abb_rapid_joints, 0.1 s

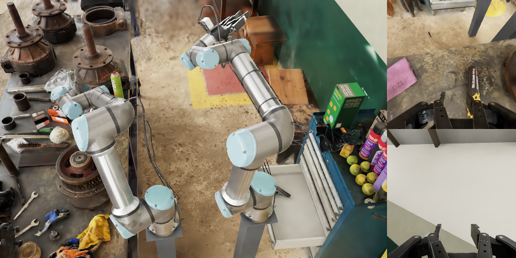R joints 105 -97 84 -50 155 -88, 485 -206 1403, 42 -83 37, -87 -25 43, 56. L joints 116 -64 91 -104 -104 -50, 492 529 774, -8 -31 -95, -97 23 1, 42. Camera -790 202 2138, 67 -10 -73, -15 -99 0
T_ROB_R: MoveAbsJ [104.9,-97.0,84.0,-49.7,154.9,-87.5], vmax, fine, tool0;
T_ROB_R: g_MoveTo 56.1;
T_ROB_L: MoveAbsJ [115.6,-64.2,90.5,-103.7,-104.4,-49.6], vmax, fine, tool0;
T_ROB_L: g_MoveTo 41.6;

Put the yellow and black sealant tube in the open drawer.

T_ROB_R: g_MoveTo 56.4;
T_ROB_L: MoveAbsJ [121.1,-64.0,97.7,-109.7,-104.5,-44.8], vmax, fine, tool0;
T_ROB_L: g_MoveTo 41.2;
